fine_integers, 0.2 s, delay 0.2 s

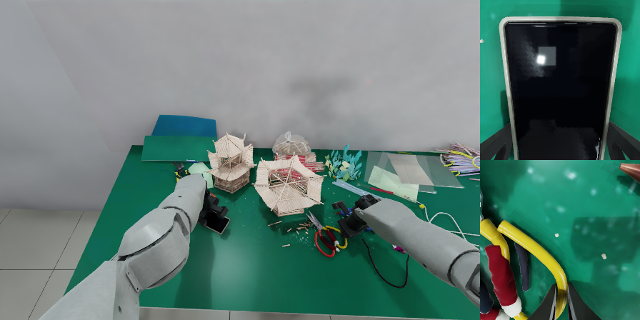R 598 -360 16, 1 10 -100, 38 -92 -9, 10. L 678 195 16, -6 -13 -99, -89 47 0, 79. Base. Camera 159 59 923, 69 0 -73, 0 -100 0
59794,-36039,1563,-29878,-5893,-434,1041,67848,19486,1571,15609,-25844,1165,7883,0,0,0

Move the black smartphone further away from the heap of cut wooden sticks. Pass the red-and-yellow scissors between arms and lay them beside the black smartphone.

59096,-35715,2757,-29908,-6013,-294,0,68085,18026,3336,15251,-26055,1220,3856,-15,0,5
